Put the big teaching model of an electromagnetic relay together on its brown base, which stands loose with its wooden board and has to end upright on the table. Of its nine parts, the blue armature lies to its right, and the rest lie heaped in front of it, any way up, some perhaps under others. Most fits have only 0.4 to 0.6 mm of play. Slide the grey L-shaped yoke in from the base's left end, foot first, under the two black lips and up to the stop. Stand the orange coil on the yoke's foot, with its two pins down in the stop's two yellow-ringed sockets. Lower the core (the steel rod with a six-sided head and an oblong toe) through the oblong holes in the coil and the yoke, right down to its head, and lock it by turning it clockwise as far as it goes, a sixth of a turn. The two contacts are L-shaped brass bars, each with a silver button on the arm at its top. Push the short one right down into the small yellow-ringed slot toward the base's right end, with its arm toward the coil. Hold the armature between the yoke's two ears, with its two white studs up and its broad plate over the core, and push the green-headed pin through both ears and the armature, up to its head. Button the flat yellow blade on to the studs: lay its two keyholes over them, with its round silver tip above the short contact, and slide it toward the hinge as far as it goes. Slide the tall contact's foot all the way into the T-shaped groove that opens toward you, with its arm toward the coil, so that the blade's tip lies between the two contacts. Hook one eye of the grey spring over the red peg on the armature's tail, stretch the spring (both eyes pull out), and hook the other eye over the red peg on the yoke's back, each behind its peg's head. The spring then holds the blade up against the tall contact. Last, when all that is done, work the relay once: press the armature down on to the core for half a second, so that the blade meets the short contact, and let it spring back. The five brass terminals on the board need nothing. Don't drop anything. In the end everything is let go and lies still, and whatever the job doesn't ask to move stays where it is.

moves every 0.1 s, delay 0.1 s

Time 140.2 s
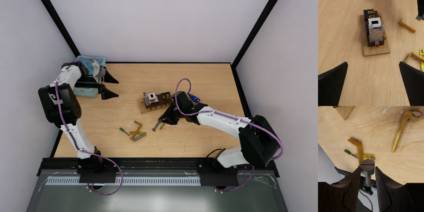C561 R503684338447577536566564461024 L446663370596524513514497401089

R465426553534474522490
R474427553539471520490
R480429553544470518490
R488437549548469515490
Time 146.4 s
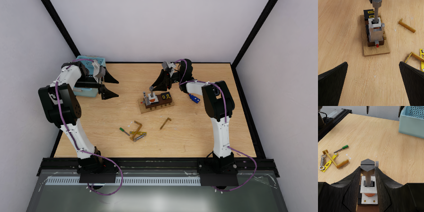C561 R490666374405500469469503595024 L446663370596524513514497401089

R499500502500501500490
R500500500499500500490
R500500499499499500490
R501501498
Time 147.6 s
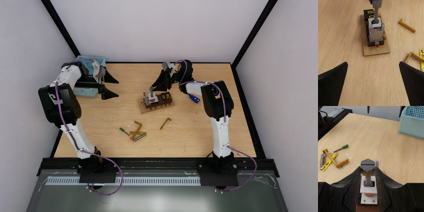C561 R490666374405500468468501595024 L446663370596524513514497401089

R500498501
R500498501
R500498501
R500498501
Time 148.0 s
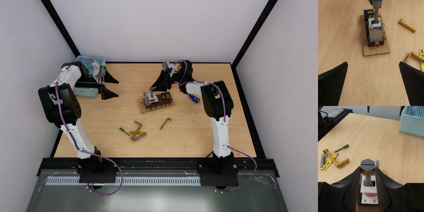C561 R490667374405500468468503595024 L446663370596524513514497401089

R500498501
R499498501
R500498501
R500498501
R499498501
R500498500
R501498499
R501499498
R501499498500499500490
R500500499499500499490
hold
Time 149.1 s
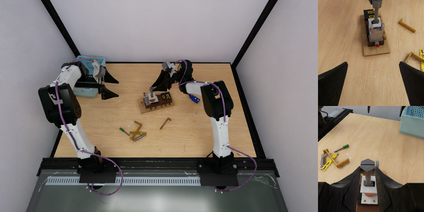C561 R490666374405500468468502595024 L446663370596524513514497401089

R499500501
R499499502499502500490
R499497502
R499497501501502501490
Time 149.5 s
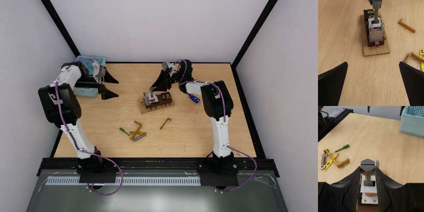C561 R490667374405500468468503595024 L446663370596524513514497401089

R499497500502501501490
R499497500
R499498499501500500490
R499500498
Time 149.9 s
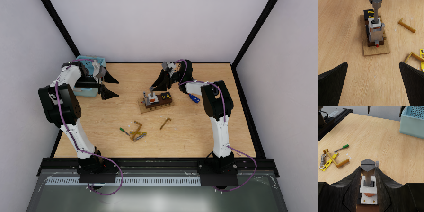C561 R490666374405500468468502595024 L446663370596524513514497401089

R499500499499500500490
R498500500
R498499501498501500490
R497499502499502500490
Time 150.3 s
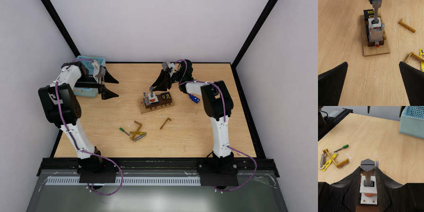C561 R490666374405500468468502595024 L446663370596524513514497401089

R497498502
R497498502501502501490
R497498501502501501490
R497498500
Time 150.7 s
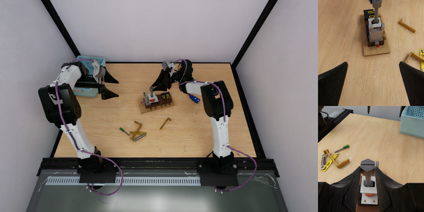C561 R490666374405500468468502595024 L446663370596524513514497401089

R497499501
R497500501500501500490
R497500501
R497500501
R497500501
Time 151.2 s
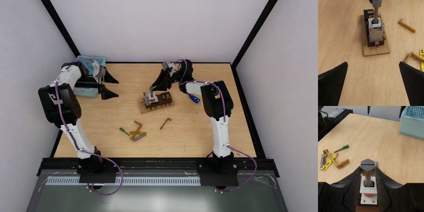C561 R490666374405500468468502595024 L446663370596524513514497401089

R497500501
R498499502
hold
hold
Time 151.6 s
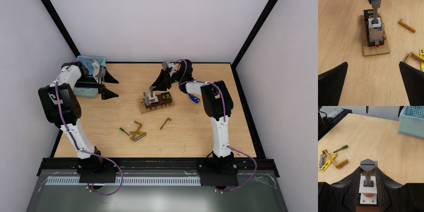C561 R490666375405500469469502595024 L446663370596524513514497401089

hold
R500498499
R500498499
R500498499
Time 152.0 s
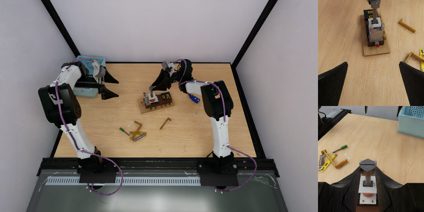C561 R490666375405500469469503595024 L446663370596524513514497401089

R500498499
R500498499
R500499500
R500499501500501500490
R500501500
R500502499501500500490
R501503497
R501503496501499500490
R501506496
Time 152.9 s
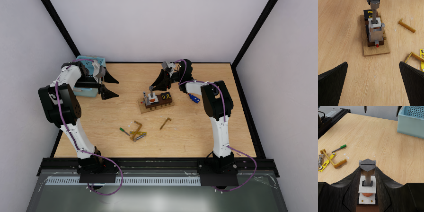C561 R490667375405500470470501595024 L446663370596524513514497401089

R501508497
R501512498499500499490
R501517498499501499490
R501522497
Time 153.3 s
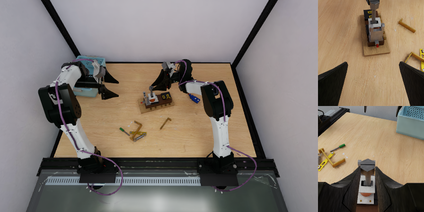C561 R490667376405500470470498595024 L446663370596524513514497401089

R502527497497500498490
R502531495495499498490
R502536495493499497490
R502537497492501497490
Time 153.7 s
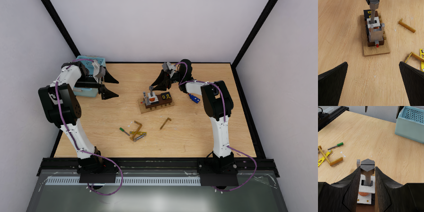C561 R490667376405500468469493595024 L446663370596524513514497401089

R502538498491501497490
R501539499491502497490
R501541500490503497490
R501542499489503496490
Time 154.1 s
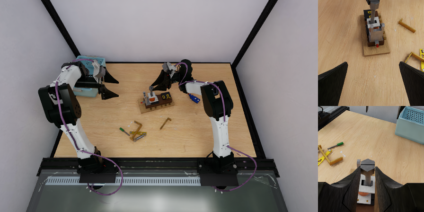C561 R490667375405500468468492594024 L446663370596524513514497401089

R501543498489502496490
R502545498488502496490
R502546497488502495490
R502548498488502496490
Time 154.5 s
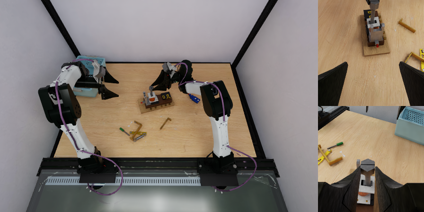C561 R490667375405500467468491594024 L446663370596524513514497401089

R501549499488503496490
R501551499489504496490
R501553500488505496490
R501554499488505496490
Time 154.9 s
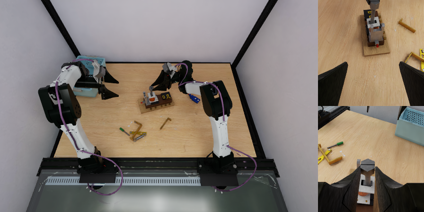C561 R490667375406500467467490594024 L446663370596524513514497401089

R501555499488504496490
R501554499487504495490
R501554499487505495490
R501554500486505495490
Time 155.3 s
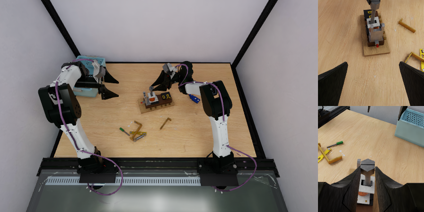C561 R490667375406500466467488593024 L446663370596524513514497401089

R501554500486505495490
R501554500486505495490
R501554500486505495490
R501554500485505495490
R501554500485505495490
R501554500485505495490
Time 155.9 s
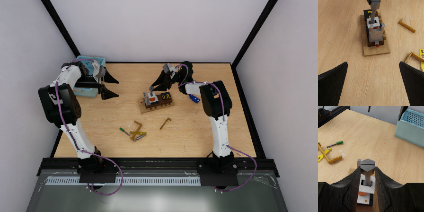C561 R490667375406500466466487593024 L446663370596524513514497401089

R501554500485505495490
R501554500485505495490
R501554500485505495490
R501554500485505495490
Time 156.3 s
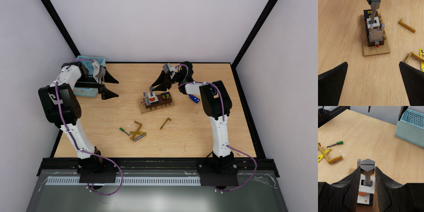C561 R490667375406500466466487593024 L446663370596524513514497401089

R500500500500500500490
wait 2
R500503500
R500502500
R500502501498501500490
R500502500497502499490
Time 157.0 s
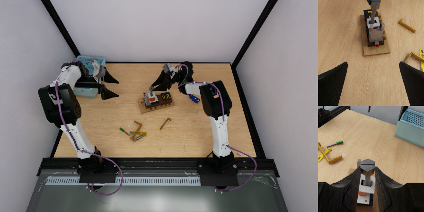C561 R490667375406500466466487593024 L446663370596524513514497401089

R500501500496503499490
R500501500495504499490
R500501500494505498490
R500501500493505498490
R500501499493504498490
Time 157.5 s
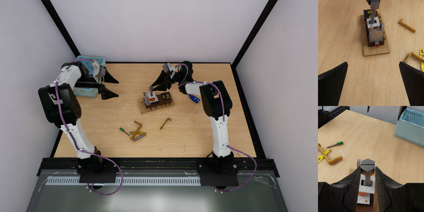C561 R490667375406500467467489594024 L446663370596524513514497401089

R501501498493503498490
R501501498493502498490
R501501498492502498490
R502500498492502498490
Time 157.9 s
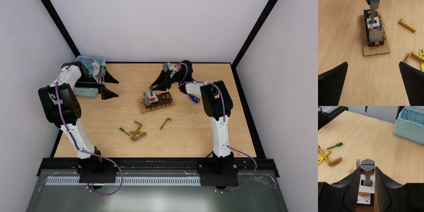C561 R490667376405500469469492595024 L446663370596524513514497401089

R502500497492502498490
R502501497494501498490
R502501498496501499490
R502501498497501499490
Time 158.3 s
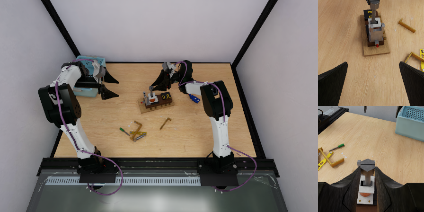C561 R490667375405499470470497595024 L446663370596524513514497401089

R502500498497501499490
R501501497497501499490
R501501497
R501501497
R501500497
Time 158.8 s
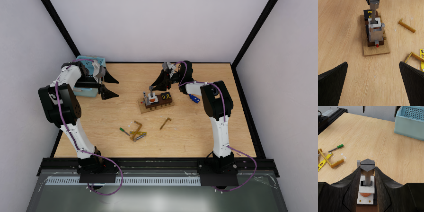C561 R490667376404499471471498596024 L446663370596524513514497401089

R501501497
R501501497
R501501497
R501501497
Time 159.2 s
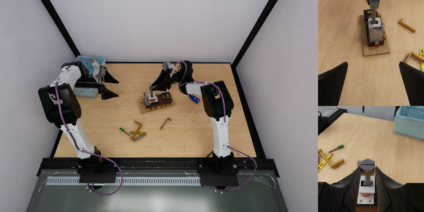C561 R490667376404499472472499596024 L446663370596524513514497401089

R501501498
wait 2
R499501500500500500490
R498503502499502500490
R499503500499501500490
R500503498499499500490
R501503496
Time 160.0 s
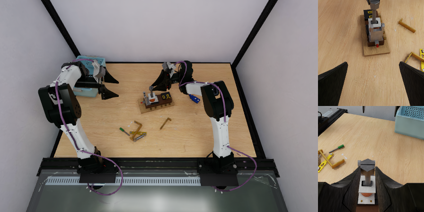C561 R490667375404499472472500596024 L446663370596524513514497401089

R501503494500497500490
R500502498502499501490
R499502500
R499502502502501501490
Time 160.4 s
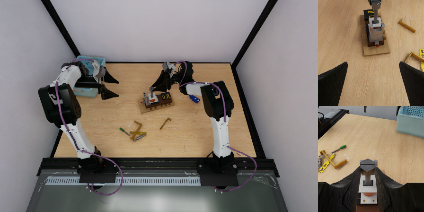C561 R490667375404499472472502596024 L446663370596524513514497401089

R498502504502502501490
R499503503503501501490
R499503501503500501490
R499503500503499501490
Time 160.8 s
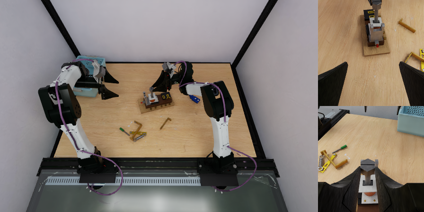C561 R490667374404499472472503596024 L446663370596524513514497401089

R500503499503498501490
R499503501503499501490
R499503502503500501490
R498503504503501501490
R498503505503502502490
R498503504503501501490
R499504502503500501490
R499505501503499501490
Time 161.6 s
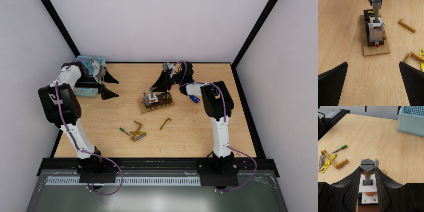C561 R490668374404499471471503596024 L446663370596524513514497401089

R500505499503498501490
R499505501503499501490
R499504503503500501490
R498504503503500501490
R498504503503500501490
R498504503503500501490
R499504503503500501490
R499504503503500501490
R498504503503500501490
R498504503
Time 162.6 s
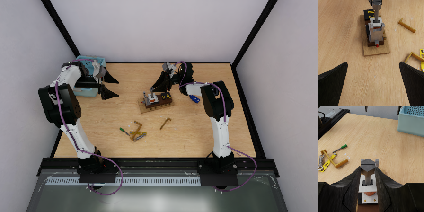C561 R490668374404499471471503596024 L446663370596524513514497401089

R499504503
R499503503
R499502502
R499499502
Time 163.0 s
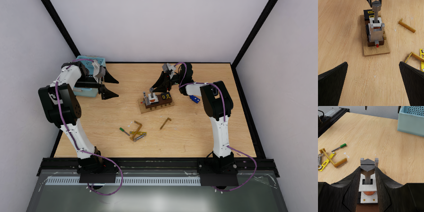C561 R490669374404499471471502596024 L446663370596524513514497401089

R499498501
R499497501
R499497501
R499497501
R499497500
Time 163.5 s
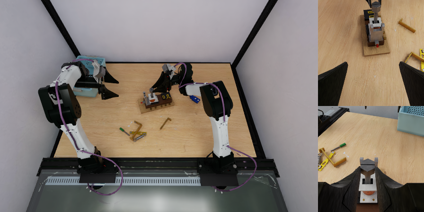C561 R490669374404499471471501596024 L446663370596524513514497401089

R500498500
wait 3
R499501500
R499503501500501501490
R499508500
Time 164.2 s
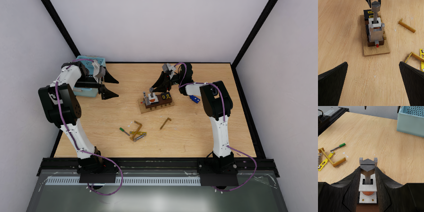C561 R490669375404499471471500596024 L446663370596524513514497401089

R500513499500500500490
R500516499500499500490
R500517498
R500518498
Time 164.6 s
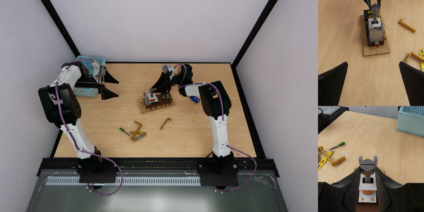C561 R490671375404499471471500596024 L446663370596524513514497401089

R500517500
R499513500500501500490
R499510501
R500508500
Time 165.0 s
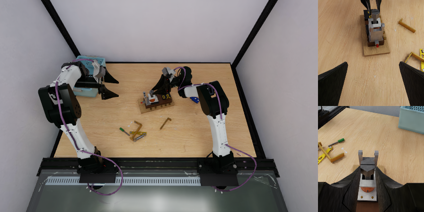C561 R490675375405499470470499595024 L446663370596524513514497401089

R500508499500500500490
R500510498
R500511497500499500490
R500511498
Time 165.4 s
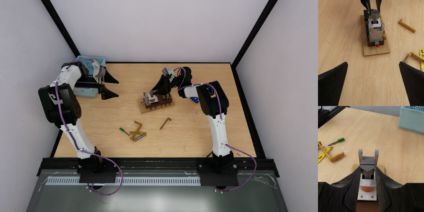C561 R490676374405499469469498595024 L446663370596524513514497401089

R500510499500501500490
R499509501
R499508502498503500490
R499510501498502500490
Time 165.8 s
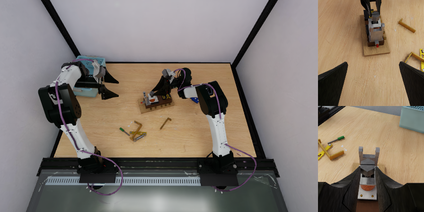C561 R490678374405499469469497595024 L446663370596524513514497401089

R499512501497502499490
R499512501497502499490
R499511501497503499490
R499509501497503499490
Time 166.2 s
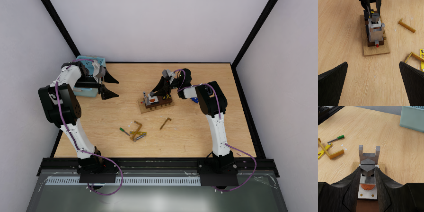C561 R490679374405499468468497595024 L446663370596524513514497401089

R499509501497503499490
R499508501497503499490
R499507501497503500490
R499506501497503500490
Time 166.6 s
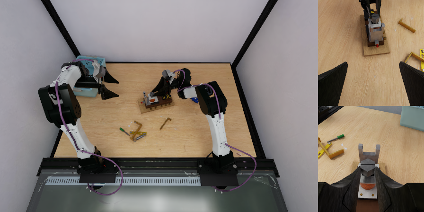C561 R490680374405499468468498595024 L446663370596524513514497401089

R499505501498502500490
R500504500
hold
hold
